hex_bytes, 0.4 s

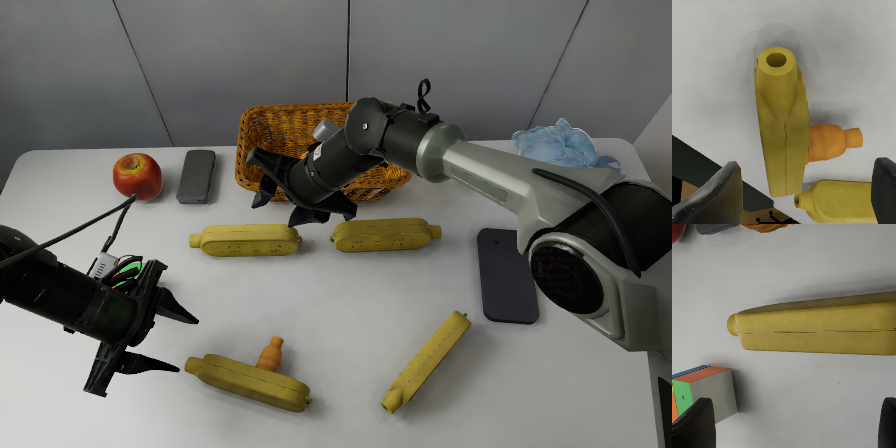R -83 544 393, -59 79 13, 78 61 -12, 55. L -206 590 207, 58 81 -9, 27 -9 96, 55. Camera 687, 0 83 55, 100 0 0

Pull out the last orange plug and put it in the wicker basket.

5738F38946256ED8F57118058057FD8068008066F2
